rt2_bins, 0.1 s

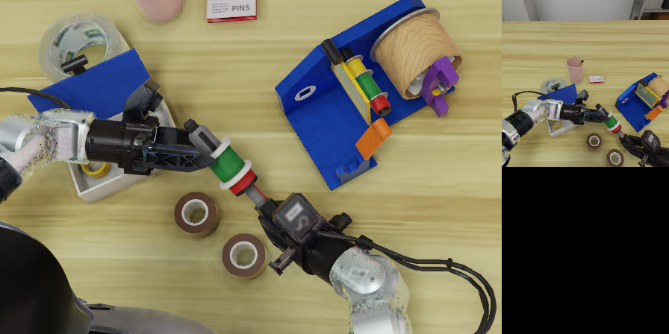R 202 -98 56, 55 68 -48, -75 66 7, 20. L 261 -28 108, -6 -99 -15, 59 9 -81, 55. Camera 1 -204 877, 30 15 -94, 6 -99 -14

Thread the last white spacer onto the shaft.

0 128 128 128 128 128 128 255 128 128 128 128 128 128 86
